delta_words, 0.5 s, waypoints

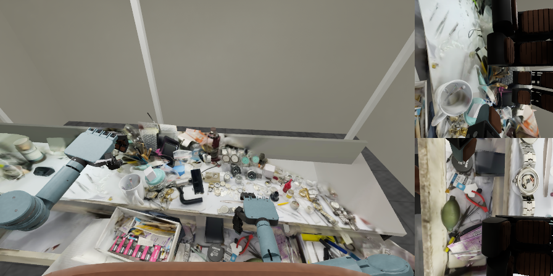R 146 684 323, -13 96 -24, -50 -27 -82, 131, tips -77 -47 122, -119 -194 101, -94 -206 97, -14 -82 62, 5 -92 53. L -328 447 453, -3 97 25, -11 -25 96, 36, tips -73 78 104, -75 122 111, -53 135 111, -12 83 62, 8 92 53. Base. Camera 698, 0 63 78, 100 1 0

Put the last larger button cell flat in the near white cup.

R down 4 tipaway 1 close 1t500499500m501502501r500500500l500500500 L right 0 tipaway 0 open 1t501501499i500499500m500499500r500500499 B500500500
